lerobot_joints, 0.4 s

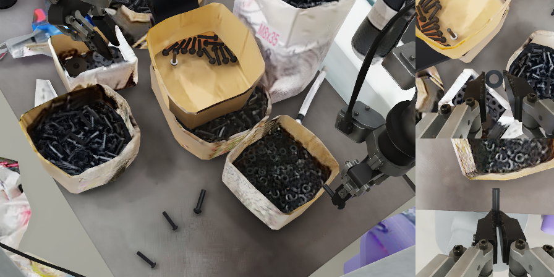R joints -133 -17 83 144 158 -27 59, 206 -142 133, -4 21 -98, 19 -96 -21, 7. L joints 137 69 -80 -62 -52 -21 75, 515 74 159, -28 -33 -90, -75 66 0, 18. Camera 68 187 860, 35 -24 -90, -38 -92 10
{"right_j1.pos": -132.6, "right_j2.pos": -16.9, "right_j3.pos": 83.3, "right_j4.pos": 144.1, "right_j5.pos": 157.7, "right_j6.pos": -27.5, "right_j7.pos": 59.0, "right_grip.pos": 7, "left_j1.pos": 137.5, "left_j2.pos": 69.0, "left_j3.pos": -80.2, "left_j4.pos": -61.7, "left_j5.pos": -52.3, "left_j6.pos": -20.7, "left_j7.pos": 74.6, "left_grip.pos": 18}

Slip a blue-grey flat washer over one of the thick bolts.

{"right_j1.pos": -131.0, "right_j2.pos": -23.9, "right_j3.pos": 87.6, "right_j4.pos": 142.9, "right_j5.pos": 158.6, "right_j6.pos": -31.5, "right_j7.pos": 54.6, "right_grip.pos": 0, "left_j1.pos": 132.0, "left_j2.pos": 65.4, "left_j3.pos": -76.6, "left_j4.pos": -70.2, "left_j5.pos": -54.7, "left_j6.pos": -18.4, "left_j7.pos": 71.6, "left_grip.pos": 0}
